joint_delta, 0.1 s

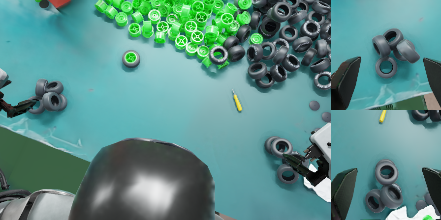R joints 8 -53 -37 -29 7 47 82, 197 -272 139, 42 40 -82, 71 -70 2, 74. L joints 10 60 45 -6 -8 47 -76, 201 358 119, 53 -26 -81, -44 -90 0, 73. Camera 96 2 722, 21 4 -98, 19 -98 0

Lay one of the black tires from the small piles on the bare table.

R548474502513545455459499 L534517492524473467520499
